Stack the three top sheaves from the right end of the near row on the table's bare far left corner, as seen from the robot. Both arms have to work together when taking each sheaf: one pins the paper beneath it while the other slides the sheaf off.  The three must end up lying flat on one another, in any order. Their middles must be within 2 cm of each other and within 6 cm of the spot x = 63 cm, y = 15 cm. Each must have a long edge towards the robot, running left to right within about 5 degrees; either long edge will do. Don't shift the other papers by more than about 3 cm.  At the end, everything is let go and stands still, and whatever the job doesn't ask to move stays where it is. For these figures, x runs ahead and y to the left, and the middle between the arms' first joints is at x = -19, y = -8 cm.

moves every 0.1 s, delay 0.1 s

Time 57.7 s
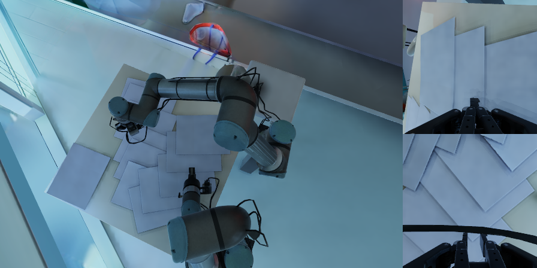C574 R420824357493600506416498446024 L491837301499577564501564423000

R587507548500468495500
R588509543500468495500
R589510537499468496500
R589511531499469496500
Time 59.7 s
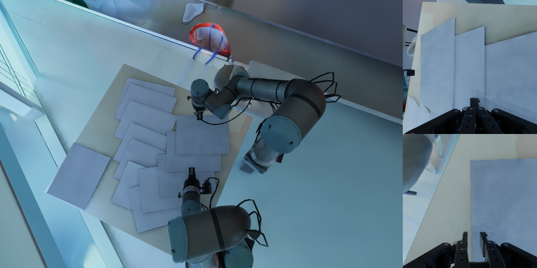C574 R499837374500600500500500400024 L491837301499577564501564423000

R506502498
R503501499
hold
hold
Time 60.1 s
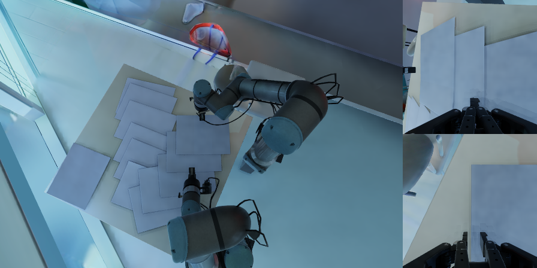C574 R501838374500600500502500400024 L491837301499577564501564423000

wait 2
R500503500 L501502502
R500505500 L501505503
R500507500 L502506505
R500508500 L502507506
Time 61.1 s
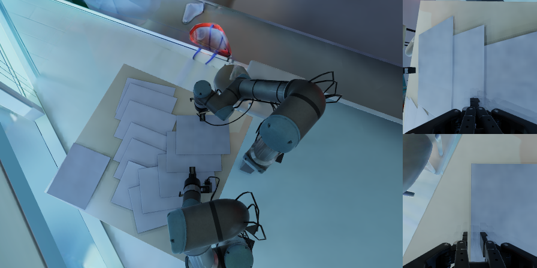C574 R502840374500600500502500400024 L491840302499577564501564423000

R500506500 L501505504
R500505500 L501505504
R500505500 L501504503
R500504500 L501504503
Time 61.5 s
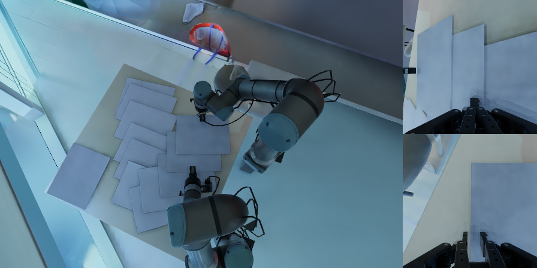C574 R502841374500600500502500400024 L491841303499577564501564423000

R500504500 L501503503
R500504500 L501503503
R500504500 L501503503
R500504500 L501503503
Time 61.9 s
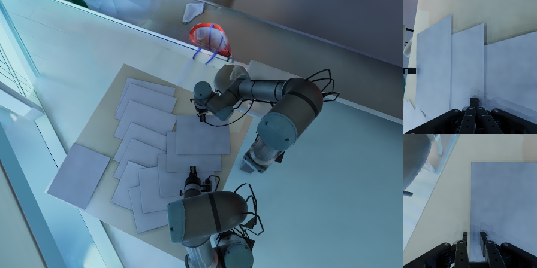C574 R502842373500600500502500400024 L492842303499577564501564423000

R500503500 L501503503
R499503500 L501503503
R499503500 L501503503
R499504500 L501503503
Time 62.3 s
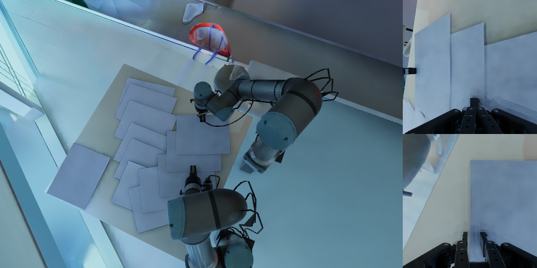C574 R502843373500600500502500400024 L492843304499577564501564423000

R500503500 L501503502
R500503500 L501503501
L501502501
L501502500
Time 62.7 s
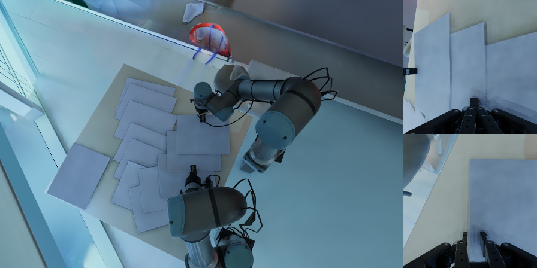C574 R502843373500600500502500400024 L492843305498576565501565424000

hold
hold
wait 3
R500500500500500500476
R500500500500500500476
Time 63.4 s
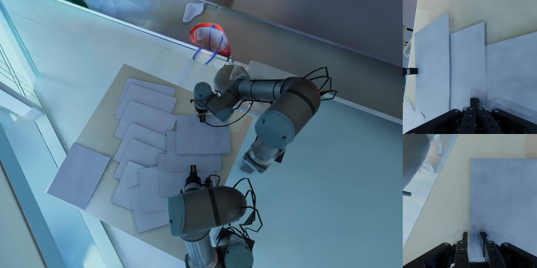C574 R502844373500600500502500400024 L492843305498576565501565424000

R500500500500500500476
hold
R500500500500500500484
R500500500500500500491
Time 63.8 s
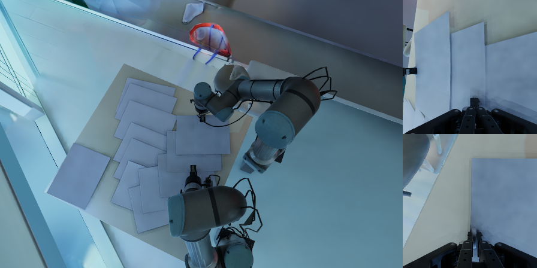C574 R502844373500600500502500400009 L492843305498576565501565424000

R500500500500500500491
R500500500500500500491
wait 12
R503499505
R506498510500501500491
R509498515500502500491
R511497519500503500491
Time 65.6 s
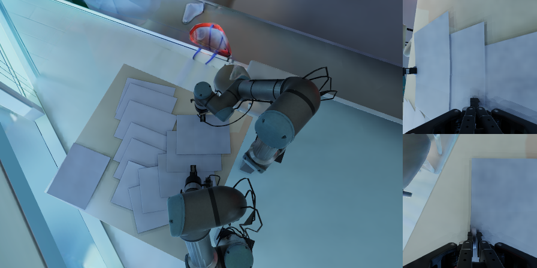C574 R502844374500600500502500400009 L492843305498576565501565424000

R512497521500503500491
R512497521500503500491
R513497522500503500491
R513497522500503500491
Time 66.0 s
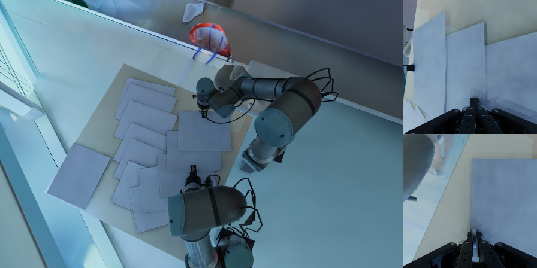C574 R505843379500600499500499400009 L492843305498576565501565424000

R513497522500504500491
R513498522500504500491
R513498522500505500491
R513498522501505500491
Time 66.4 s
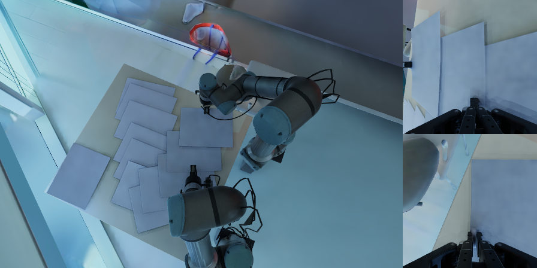C574 R508843384500600499497499400009 L492843305498576565501565424000

R513498522501505500491
R513498522501505500491
R513498522501505500491
R512498523500505500491
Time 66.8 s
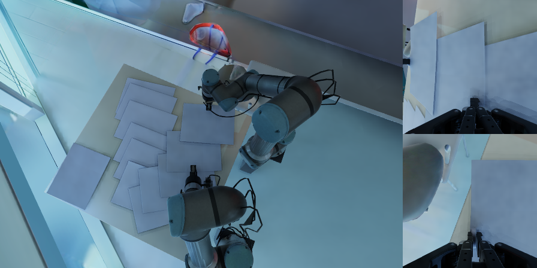C574 R511842389500600500493500400009 L492843305498576565501565424000

R509498518500503500491
R511480523497504501491
R514464527495505501491
R512441522491504502491
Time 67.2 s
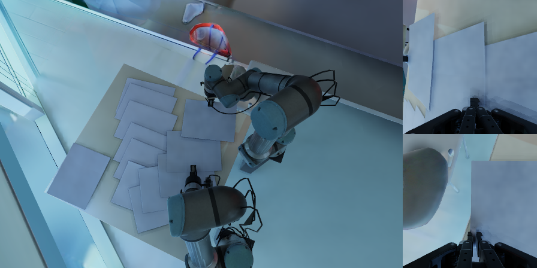C574 R514841394500600499489499401009 L492843305498576565501565424000

R509423516488503502491
R504414497487502502491
R499409481486501502491
R498430479489501502491
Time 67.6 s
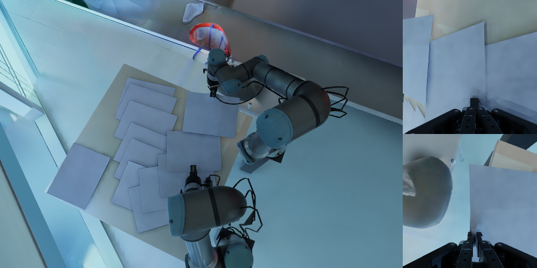C574 R516825398499600490487490401009 L492843305498576565501565424000

R496433466489501502491
R494436456488500502491
R492438442487500502491
R489438431486500503491
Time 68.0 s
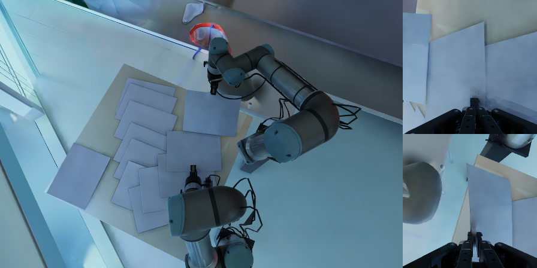C574 R515809390498598480486480403009 L492843305498576565501565424000

R491453444489500502491
R493466454492500502491
R495477466494500501491
R496484472496500501491
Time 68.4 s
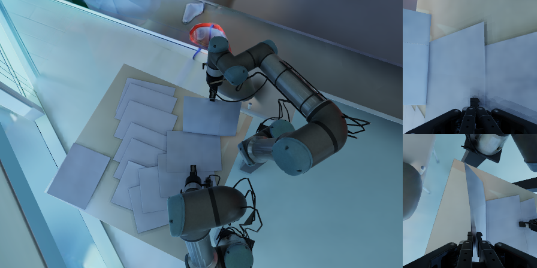C574 R513796375496595470487470406009 L492843305498576565501565424000

R496487475496500501491
R496489476496500501491
R496490476496500501491
R496490476496500501491
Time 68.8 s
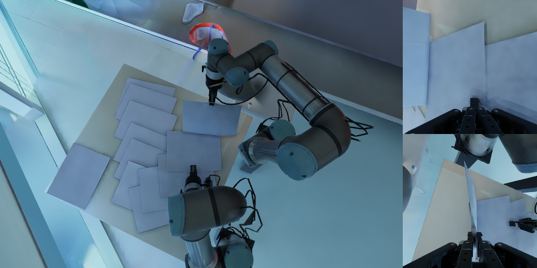C574 R512794370496594467487467407009 L492843305498576565501565424000

R496490476497500501491
R496492482
R496493482498500500491
R496494482497500500491
